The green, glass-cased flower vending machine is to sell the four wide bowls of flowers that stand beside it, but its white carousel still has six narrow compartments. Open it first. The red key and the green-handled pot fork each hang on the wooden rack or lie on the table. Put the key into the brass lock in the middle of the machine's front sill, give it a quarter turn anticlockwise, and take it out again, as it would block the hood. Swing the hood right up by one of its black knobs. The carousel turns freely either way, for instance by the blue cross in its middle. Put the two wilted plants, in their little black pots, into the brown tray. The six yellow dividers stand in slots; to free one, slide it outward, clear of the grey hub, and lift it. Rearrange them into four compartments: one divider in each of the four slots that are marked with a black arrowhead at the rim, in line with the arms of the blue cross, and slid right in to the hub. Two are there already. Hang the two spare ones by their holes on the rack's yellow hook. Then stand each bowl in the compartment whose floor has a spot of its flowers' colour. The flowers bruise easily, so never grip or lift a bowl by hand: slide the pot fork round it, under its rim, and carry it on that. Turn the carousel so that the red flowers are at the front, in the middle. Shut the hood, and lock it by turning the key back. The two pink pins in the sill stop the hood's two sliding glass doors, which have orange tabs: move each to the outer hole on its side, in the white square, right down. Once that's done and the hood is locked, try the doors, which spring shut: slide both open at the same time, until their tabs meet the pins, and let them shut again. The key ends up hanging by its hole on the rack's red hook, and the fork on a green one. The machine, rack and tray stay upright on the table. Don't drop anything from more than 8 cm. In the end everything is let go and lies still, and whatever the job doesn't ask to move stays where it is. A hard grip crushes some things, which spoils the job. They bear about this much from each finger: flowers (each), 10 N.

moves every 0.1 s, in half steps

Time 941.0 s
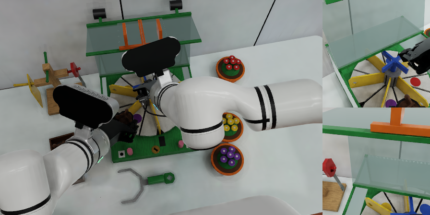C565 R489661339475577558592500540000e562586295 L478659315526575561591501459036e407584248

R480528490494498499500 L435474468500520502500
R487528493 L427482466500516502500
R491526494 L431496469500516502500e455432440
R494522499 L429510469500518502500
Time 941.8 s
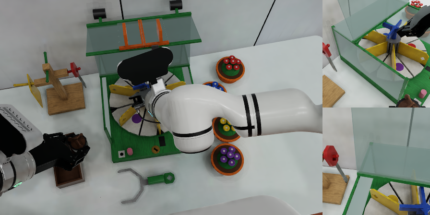C565 R487668338474578556591501541000e560589294 L453663302542576550576501435036e395561233

R512502500 L468518487500510498500
R512500502 L475522495502510498500
R514500503 L475542484503516496500
R520502504 L458560477500518500500
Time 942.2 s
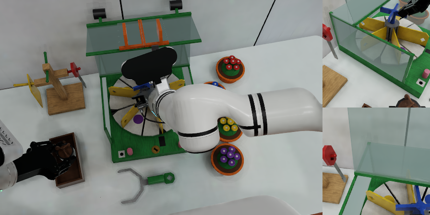C565 R489667338474578556591501541000e562589294 L445671299547575547570501428036e395562235

R516504503 L484530487498512498500
R515502505 L491538486498510498500
R517502506 L490550488501512496500
R517502508 L487552483498510498500
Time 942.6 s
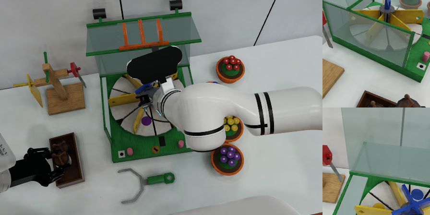C565 R491667338474578556591501541000e564589294 L441679297551575543563501423036e396570236

R516502510 L500542488498506498500
R516502512 L503536495e505546485
R512504509 L505530495e504542480
R509504506 L502528490
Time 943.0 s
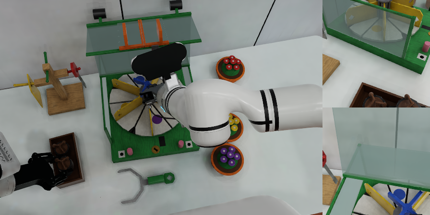C565 R493667340474578557591501541000e566589295 L441686296552574542562501422036e398578234

R507504504 L501524494
R507504504 L502516498
R507504504 L505514497
R507504506 L502512498e503524484
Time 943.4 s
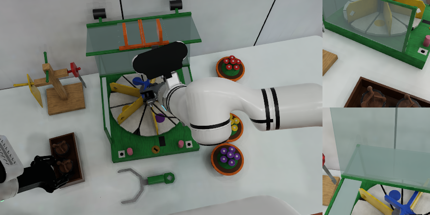C565 R493667341474578557591501541000e566589295 L441689297552574542562500422036e399582234

R505504503 L502508498e502522480
R505502505 L500508492500502500514
R505502505 L501504494498500500506
R505502507
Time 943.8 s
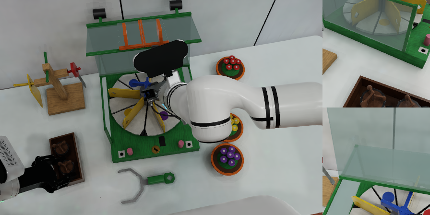C565 R494668342474578557591501541000e566588295 L441690296553574542562500422043e399584232

R504502509
R505502505 Le500508490
R504500503 Le500508490
L501502494
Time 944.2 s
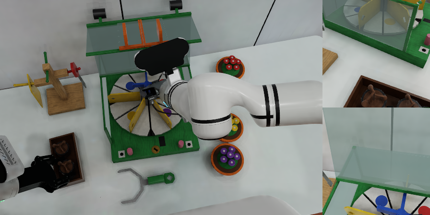C565 R494668343474578557591500541000e567588295 L441690296552575541562500422042e399585231

hold
hold
hold
hold
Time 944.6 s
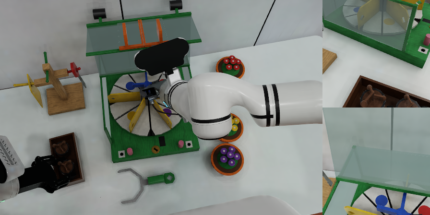C565 R494668343474578557591500541000e567588295 L441690296552575541562500422042e399585231

hold
hold
hold
R503484495 L498478498
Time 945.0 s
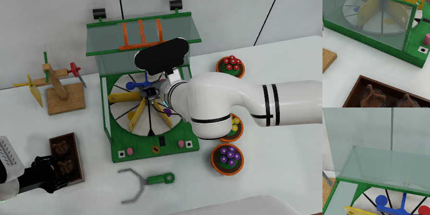C565 R494667343475579557591500541000e567588295 L441689296553574541562499422042e399584230

R504466489498500498500 L495454495
R505460485498496498500 L482444496
R508462481498494498500 L478444497
R519482467495490497514 L484468499e489476483
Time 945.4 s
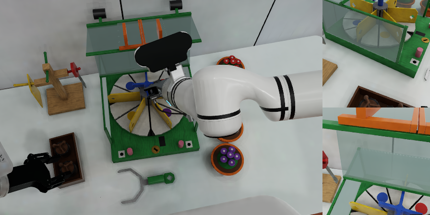C565 R496660338474580554590499544001e569584297 L440679295553574541562499422042e395575228

R526500454495486497510 L487490501e497498487
R533520448493488496516 L495502497
R532526454495490497508
R527522461496490497505
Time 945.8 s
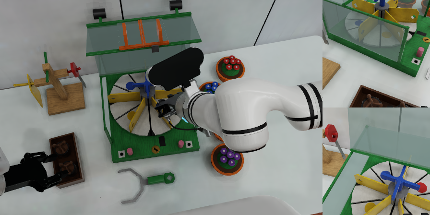C565 R501663328471583548585499552017e576584297 L440679295552574541562500422042e395575227

R519518467496492497500
R510510484
R507508485498496500500e514514493
R510508482e518514492
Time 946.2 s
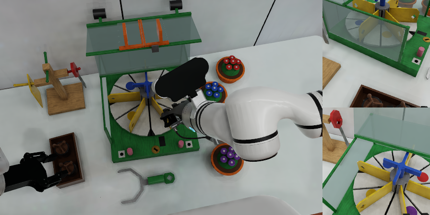C565 R504666324470584546583499556017e579585296 L439679295552574541562500422042e395575227

R510510482498498500500
R507508485498496500500
R506506489
R506506489498496500500
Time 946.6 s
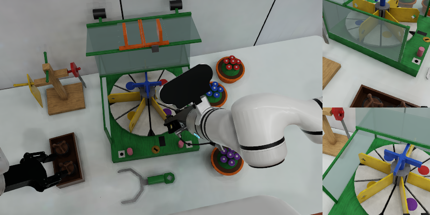C565 R505667321470584544582499557017e581586295 L439679295552574541562500422042e395575227

R504506489
R506506489 Le500508492
R504506489498498500500 Le500508492
R503504495 L501502496
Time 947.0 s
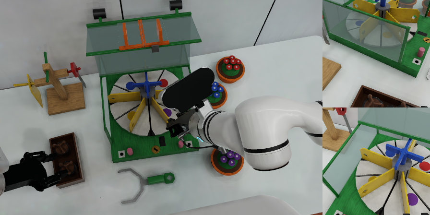C565 R506668320470585543581499559017e582586295 L439679295552574541562500422042e395576226

hold
hold
hold
hold
